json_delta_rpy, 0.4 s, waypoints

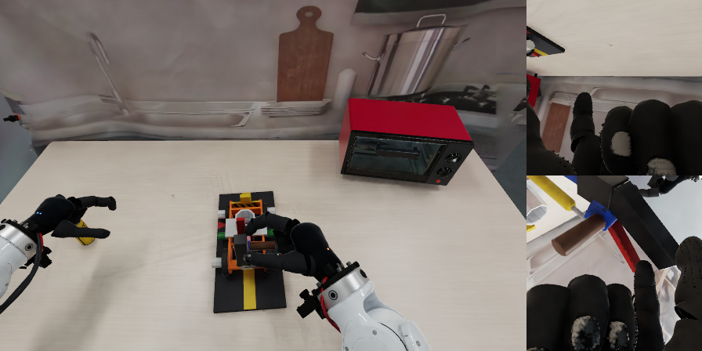R 335 15 272, -5 100 1, -100 -5 -2, 28, tips -7 -135 193, 0 -175 189, -4 -127 90, 6 -125 86, 10 -127 69. L 463 362 153, 13 -66 -74, 99 9 10, 48, tips -39 128 192, -31 184 187, -11 134 94, -1 132 79, 10 126 67. Camera 93 -15 699, 68 1 -73, 0 -100 -2

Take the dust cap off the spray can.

{"right": {"position": {"x": 0.1, "y": 0.0, "z": -0.3}, "grip": 0.35, "thumb": {"thumb_x": 0.7, "thumb_y": -0.5, "thumb_z": -0.2}, "index": {"index_x": 0.5, "index_y": 0.7, "index_z": -0.4}, "middle": {"middle_x": -0.1, "middle_y": 0.0, "middle_z": -0.1}, "little": {"little_x": 0.1, "little_y": 0.1, "little_z": 0.1}}, "left": {"position": {"x": 5.1, "y": 51.7, "z": -2.3}, "rotation": {"roll": -1.3, "pitch": 1.8, "yaw": 12.3}, "grip": 0.55, "thumb": {"thumb_x": 0.9, "thumb_y": 0.7, "thumb_z": 0.0}, "middle": {"middle_x": 0.1, "middle_y": 0.0, "middle_z": 0.1}}}
